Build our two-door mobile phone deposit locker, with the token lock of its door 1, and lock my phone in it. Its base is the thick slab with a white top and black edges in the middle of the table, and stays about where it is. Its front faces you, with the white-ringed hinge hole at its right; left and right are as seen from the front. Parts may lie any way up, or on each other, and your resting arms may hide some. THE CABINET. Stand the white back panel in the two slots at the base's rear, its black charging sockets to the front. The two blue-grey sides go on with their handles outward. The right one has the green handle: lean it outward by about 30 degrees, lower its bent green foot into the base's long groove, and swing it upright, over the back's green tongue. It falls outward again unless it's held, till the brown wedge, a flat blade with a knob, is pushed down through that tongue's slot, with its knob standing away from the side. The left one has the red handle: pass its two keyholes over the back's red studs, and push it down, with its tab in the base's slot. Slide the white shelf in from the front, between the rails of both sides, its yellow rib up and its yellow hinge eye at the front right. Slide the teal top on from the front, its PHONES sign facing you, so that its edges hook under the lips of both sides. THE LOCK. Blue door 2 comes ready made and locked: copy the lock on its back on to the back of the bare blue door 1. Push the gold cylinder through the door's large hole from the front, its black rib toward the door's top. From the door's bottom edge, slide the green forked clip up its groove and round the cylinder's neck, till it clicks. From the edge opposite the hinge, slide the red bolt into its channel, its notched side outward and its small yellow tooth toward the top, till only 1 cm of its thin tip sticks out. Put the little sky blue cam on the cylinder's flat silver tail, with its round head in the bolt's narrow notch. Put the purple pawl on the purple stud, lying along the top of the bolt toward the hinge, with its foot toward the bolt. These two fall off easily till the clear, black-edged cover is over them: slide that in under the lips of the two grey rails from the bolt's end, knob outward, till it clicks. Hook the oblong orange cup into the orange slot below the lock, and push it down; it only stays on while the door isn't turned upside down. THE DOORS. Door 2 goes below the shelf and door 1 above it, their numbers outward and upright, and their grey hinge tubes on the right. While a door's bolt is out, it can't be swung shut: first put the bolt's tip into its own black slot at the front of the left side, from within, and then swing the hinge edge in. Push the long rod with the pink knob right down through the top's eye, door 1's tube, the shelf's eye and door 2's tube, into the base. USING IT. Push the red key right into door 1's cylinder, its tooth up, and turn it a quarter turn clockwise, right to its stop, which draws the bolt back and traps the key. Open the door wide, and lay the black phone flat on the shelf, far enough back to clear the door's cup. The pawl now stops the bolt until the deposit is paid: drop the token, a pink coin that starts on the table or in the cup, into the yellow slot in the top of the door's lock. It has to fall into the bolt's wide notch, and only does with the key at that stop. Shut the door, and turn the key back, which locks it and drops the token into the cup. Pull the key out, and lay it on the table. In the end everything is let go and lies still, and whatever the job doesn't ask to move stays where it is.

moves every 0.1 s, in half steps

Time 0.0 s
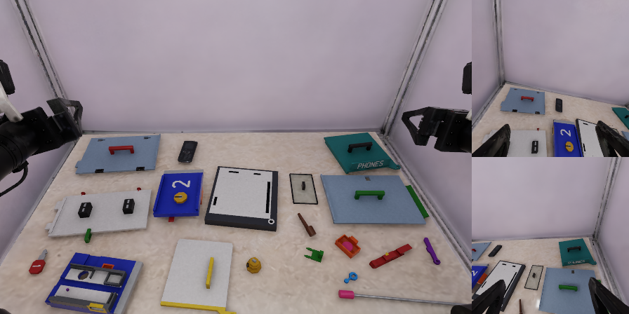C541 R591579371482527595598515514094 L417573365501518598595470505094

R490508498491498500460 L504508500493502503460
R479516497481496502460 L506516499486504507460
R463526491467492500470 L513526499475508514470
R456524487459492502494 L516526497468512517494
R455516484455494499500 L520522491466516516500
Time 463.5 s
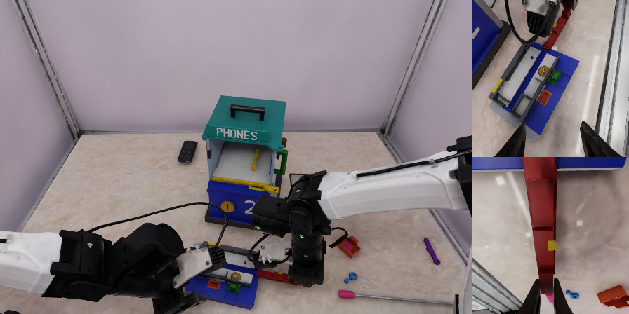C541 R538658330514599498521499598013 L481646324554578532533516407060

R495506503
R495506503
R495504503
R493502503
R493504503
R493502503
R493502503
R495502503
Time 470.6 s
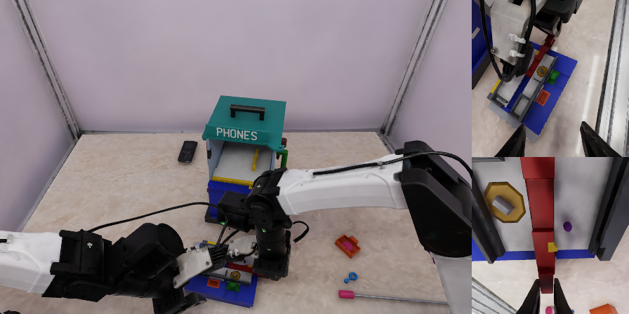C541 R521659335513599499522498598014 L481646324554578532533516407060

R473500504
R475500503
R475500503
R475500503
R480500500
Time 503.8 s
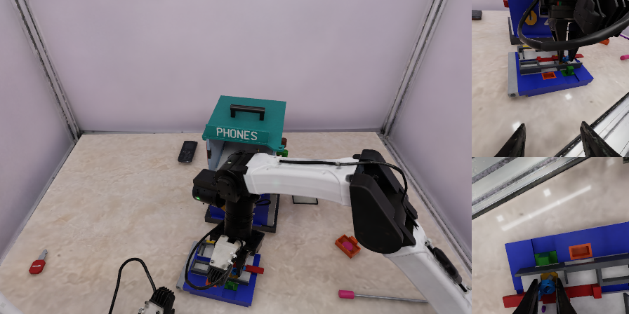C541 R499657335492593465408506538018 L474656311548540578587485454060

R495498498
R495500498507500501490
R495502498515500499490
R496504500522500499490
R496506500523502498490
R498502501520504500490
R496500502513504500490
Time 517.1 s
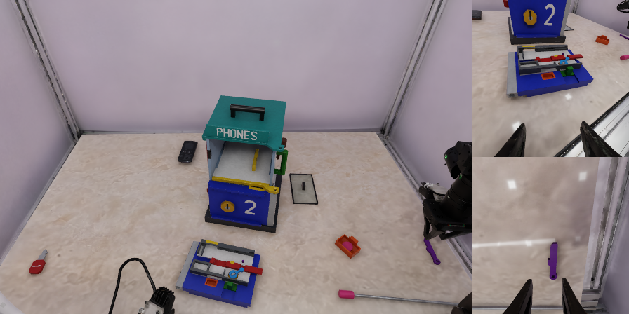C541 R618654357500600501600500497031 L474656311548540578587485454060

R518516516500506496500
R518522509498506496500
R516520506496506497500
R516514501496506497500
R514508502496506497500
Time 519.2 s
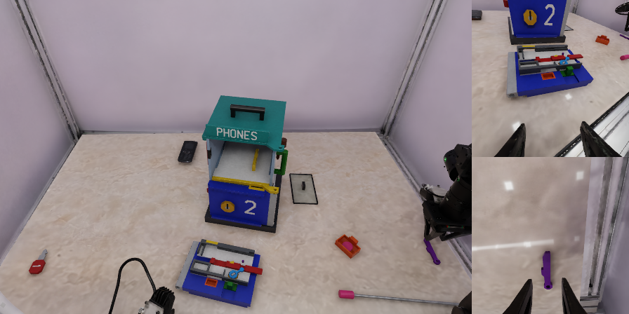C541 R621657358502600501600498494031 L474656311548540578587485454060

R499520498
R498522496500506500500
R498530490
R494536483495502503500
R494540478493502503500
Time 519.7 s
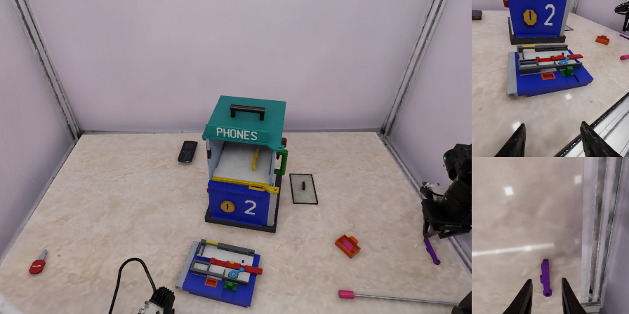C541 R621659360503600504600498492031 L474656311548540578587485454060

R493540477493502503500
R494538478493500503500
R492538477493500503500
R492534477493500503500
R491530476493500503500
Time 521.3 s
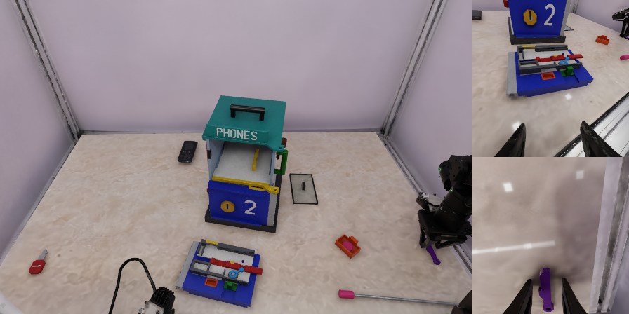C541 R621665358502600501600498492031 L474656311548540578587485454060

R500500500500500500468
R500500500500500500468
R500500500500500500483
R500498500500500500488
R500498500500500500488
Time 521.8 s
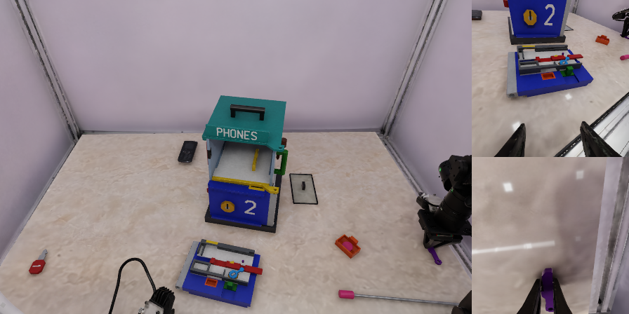C541 R621665358502600501600498492012 L474656311548540578587485454060

R500498500500500500488
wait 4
R500472500
R497446499
R477428489500496500490
R460412490505492497490
R450418488507490497490
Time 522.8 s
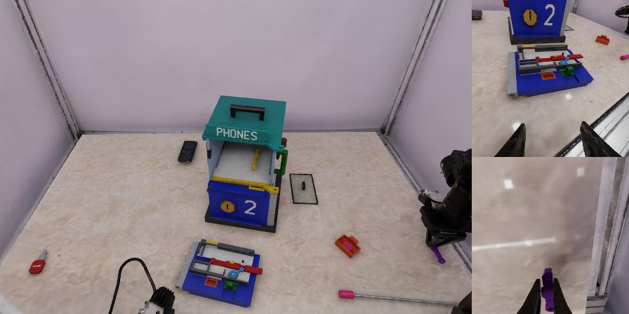C541 R618658355501600500600499494012 L474656311548540578587485454060

R434434476504486498490
R430448469503486501490
R424456461501486502490
R439468464501490502490
R439476454496490502490
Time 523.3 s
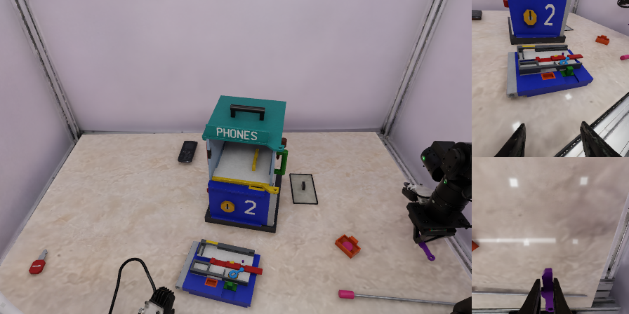C541 R605649350501600503600498505012 L474656311548540578587485454060

R438480447496488500490
R427476439496482500490
R441478450498486501490
R444474451498486501490
R442476452496484500490
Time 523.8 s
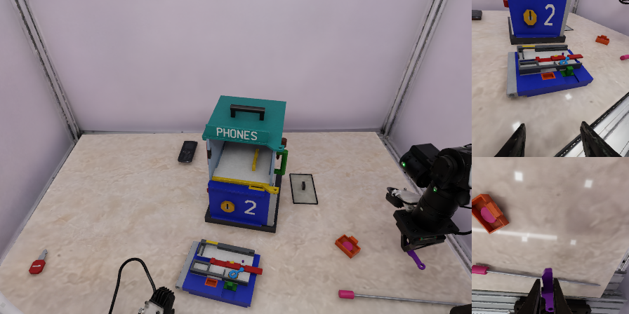C541 R593645343501600502599499517012 L474656311548540578587485454060

R429472447496476500490
R442474456498480501490
R443466467501482502490
R436458477503482501490
R420450480504476503490
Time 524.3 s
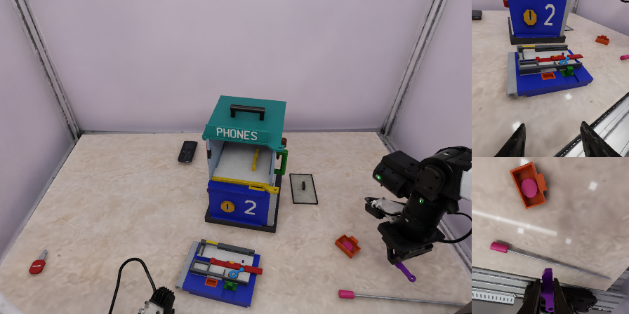C541 R580642334501600500594499534012 L474656311548540578587485454060

R433454489506480504490
R434458496504482503490
R429460496501482502490
R413454499503476501490
R427462499504480503490
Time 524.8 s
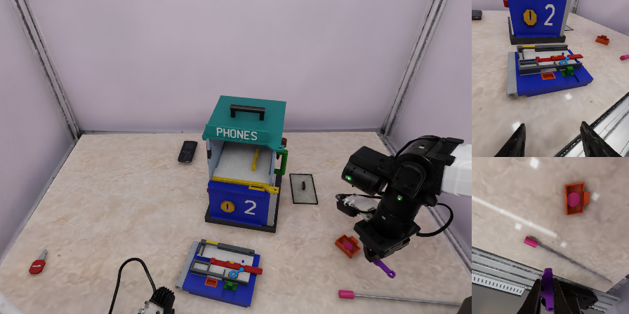C541 R566636332500600501587499550012 L474656311548540578587485454060

R429466500504482503490
R426468502504484503490
R410464505504478503490
R422470503504482505490
R425474504504482505490
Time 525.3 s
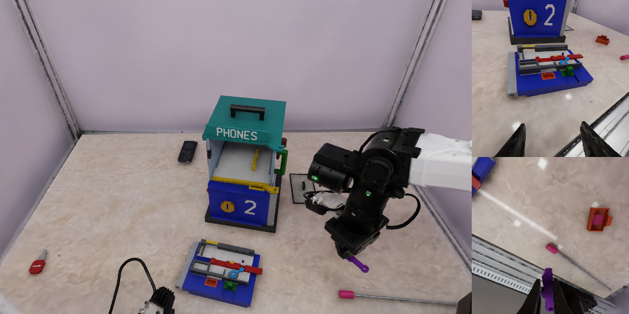C541 R552633332500600501580500560012 L474656311548540578587485454060

R422478503504482505490
R403476506504478505490
R418480505504482505490
R420484504504482505490
R420488504504480505490
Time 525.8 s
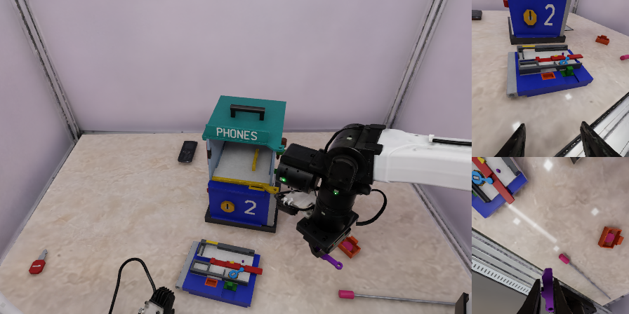C541 R539632332499600501573500568012 L474656311548540578587485454060

R403488506505476506490
R418492505504480505490
R421496506504478505490
R417500508505476506490
R403502510505472506490
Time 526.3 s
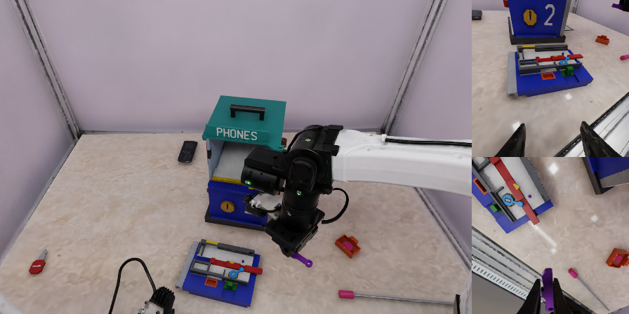C541 R524634334499600501566500575012 L474656311548540578587485454060

R419502507505474506490
R420508509505474506490
R420512513505472506490
R404516521506470508490
R421514515503474507490
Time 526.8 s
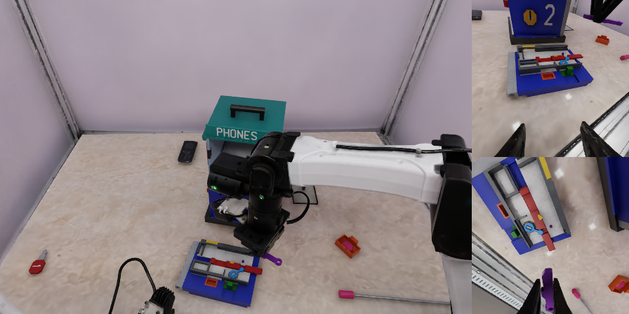C541 R510639336498600502556500583012 L474656311548540578587485454060

R430520520503472507490
R432522525503470507490
R419524536504468509490
R433522531503474507490
R449524528503476505490
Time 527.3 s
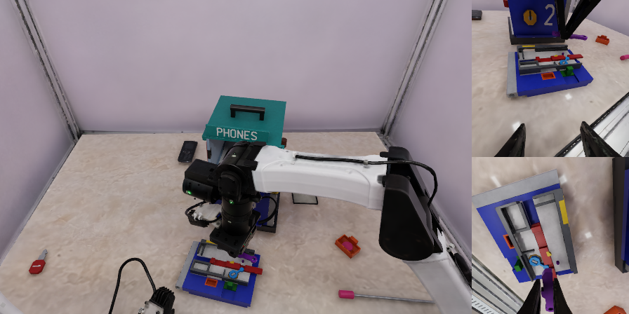C541 R498647341497600502545500589012 L474656311548540578587485454060

R466518527503478505490
R468514531503480507490
R470514530503482507490
R471508523503484507490
R472506515504488509490
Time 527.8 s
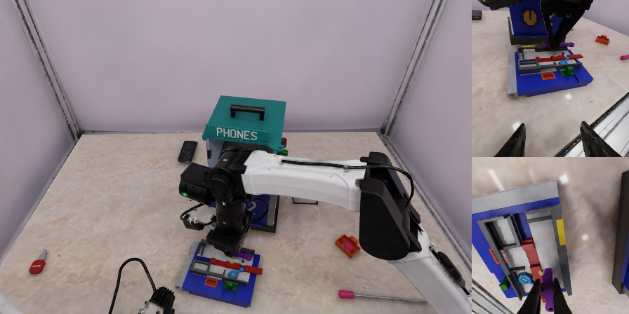C541 R496652345498600501538499593012 L474656311548540578587485454060

R474502510504490509490
R477504508504492509490
R481508507503492507490
R483514506503494507490
R486520504503494505490
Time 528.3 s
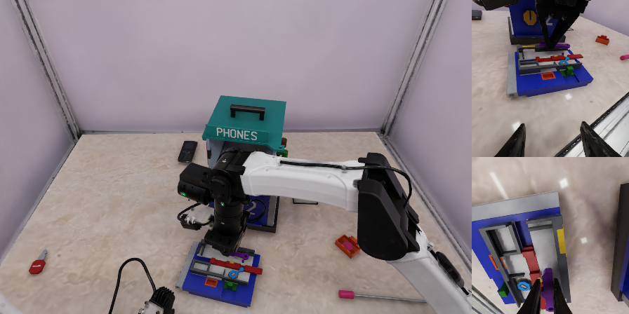C541 R494654346496600503536499593012 L474656311548540578587485454060

R490520502502494504490
R490512502502494504490
R488506503502494504490
R492504502502494504490
R492504502
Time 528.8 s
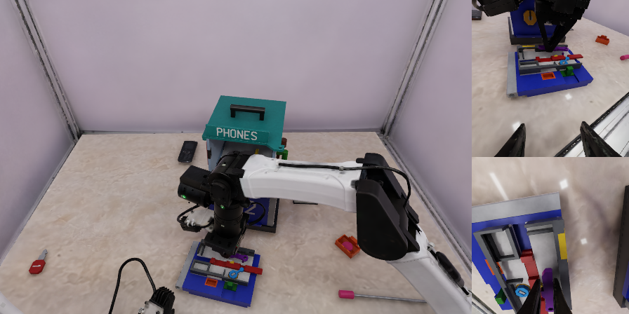C541 R494655346495600503535499593012 L474656311548540578587485454060

R494504501
R496502500
hold
hold
hold
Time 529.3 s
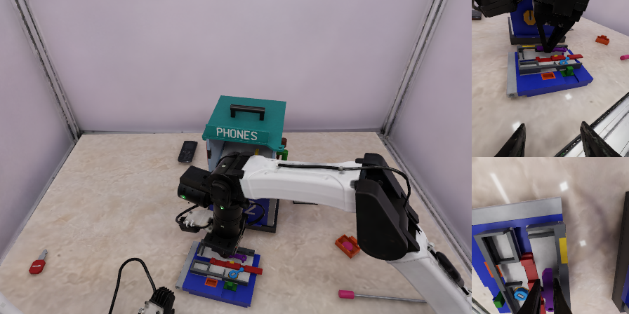C541 R493656346494600503534499594012 L474656311548540578587485454060

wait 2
R499502498
R499502498497502499490
R499504498
R499506498
R497500499
R496496500
R496496500
R496496500
R496496500
R496496500
R496496500
R496496500
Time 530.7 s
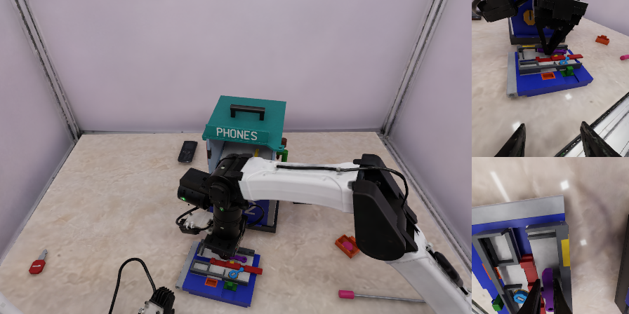C541 R493657346495600502534500594012 L474656311548540578587485454060

R496496502
R496496502
R496496502
R496496502
R497496504
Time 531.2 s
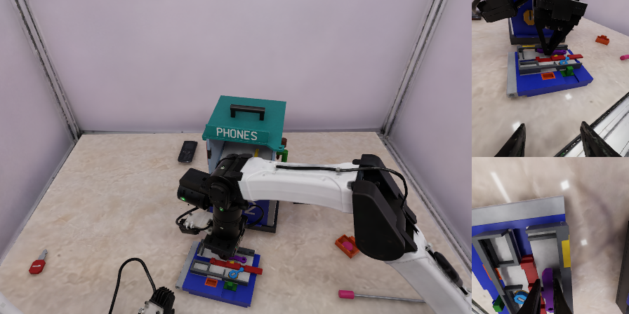C541 R493657346494600502534500594012 L474656311548540578587485454060

R499496503
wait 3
R500500500
R500502500
R500504500
R503506501
R503508501498500496490
R504510500
R504512498497500493490
R503512496498500492490
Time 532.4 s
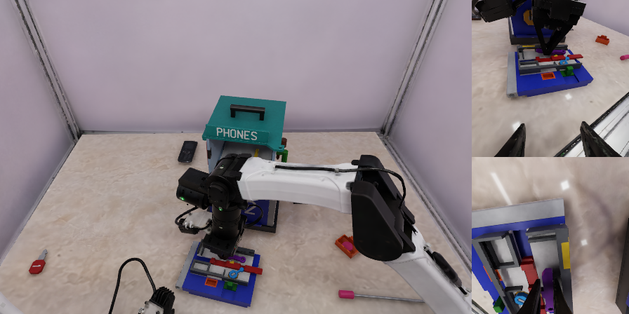C541 R493657346495600502534500594012 L474656311548540578587485454060

R501512497499500494490
R504510498
R503506501
R501504502
R501504502
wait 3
R500502500499500498514
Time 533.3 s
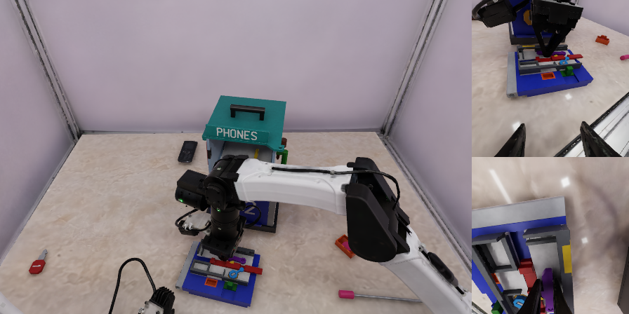C541 R493658346497600501535500594012 L474656311548540578587485454060

hold
hold
R504498500499500498492
R506498499499500498491
R506498499499500498493
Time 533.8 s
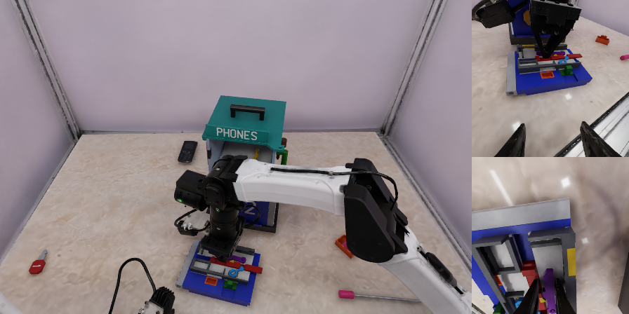C541 R492658346496600501535500594017 L474656311548540578587485454060

R504498498
R504498498
hold
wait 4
R501490502
R501482502
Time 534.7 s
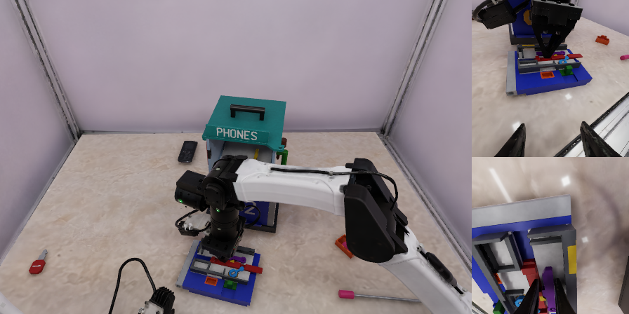C541 R493658346497600500535501594016 L474656311548540578587485454060

R501472502
R498466501
R502450499
R504438498
R523428487498492505500
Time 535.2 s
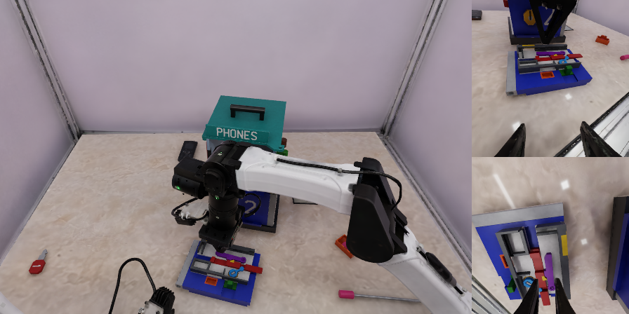C541 R491649347494600502535500594016 L474656311548540578587485454060

R544424475494486507500
R570436461492478511500
R572420460494472520500
R568418461494470529500
R536438479496476529500
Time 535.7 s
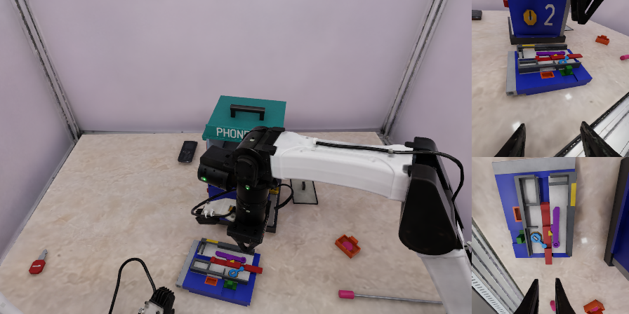C541 R506638340494600497526505597016 L474656311548540578587485454060

R536468479495474527500
R545490474493472523500
R571502462491470519500
R549486473494476520500
R543484478497476526525
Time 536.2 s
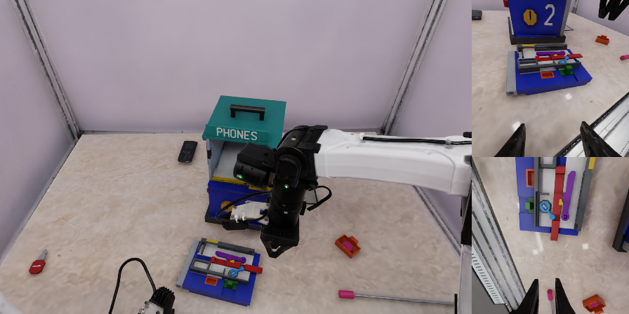C541 R519636336488599492514510598020 L474656311548540578587485454060

R544498477495476527525
R570520470490474522517
R551512476493478519500
R544512481492478521500
R542518482491476524500
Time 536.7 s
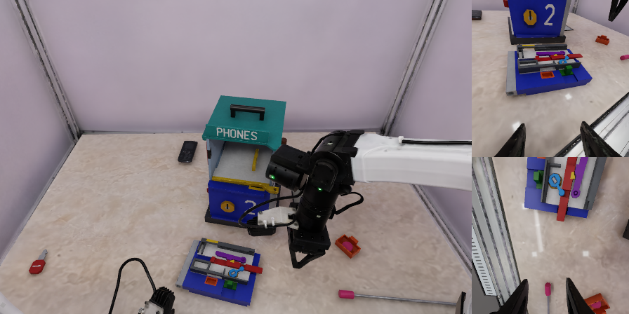C541 R531639333482597486505515599041 L474656311548540578587485454060

R564534477488476521500
R551524481491480518500
R542522491489480523500
R542528500487480528500
R559542503480482529500
